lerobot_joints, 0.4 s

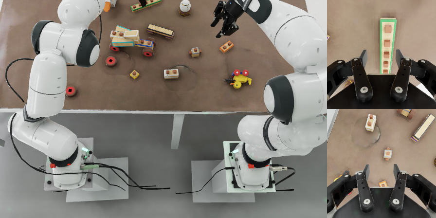R joints -14 -13 21 -126 31 108 -113, 450 -231 193, -13 41 -90, 95 31 0, 55. L joints -29 42 6 -70 -14 120 -130, 724 97 61, 9 -19 -98, 90 43 0, 58. Camera -275 -21 1153, 36 0 -93, 1 -100 0
{"right_j1.pos": -14.3, "right_j2.pos": -13.0, "right_j3.pos": 20.9, "right_j4.pos": -126.1, "right_j5.pos": 31.2, "right_j6.pos": 107.5, "right_j7.pos": -112.5, "right_grip.pos": 63, "left_j1.pos": -28.7, "left_j2.pos": 41.6, "left_j3.pos": 6.3, "left_j4.pos": -69.9, "left_j5.pos": -14.4, "left_j6.pos": 119.6, "left_j7.pos": -130.1, "left_grip.pos": 66}

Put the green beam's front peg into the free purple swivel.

{"right_j1.pos": -14.3, "right_j2.pos": -13.0, "right_j3.pos": 20.9, "right_j4.pos": -126.0, "right_j5.pos": 31.2, "right_j6.pos": 107.5, "right_j7.pos": -112.5, "right_grip.pos": 64, "left_j1.pos": -27.2, "left_j2.pos": 44.4, "left_j3.pos": 4.9, "left_j4.pos": -66.5, "left_j5.pos": -16.2, "left_j6.pos": 120.7, "left_j7.pos": -127.9, "left_grip.pos": 66}
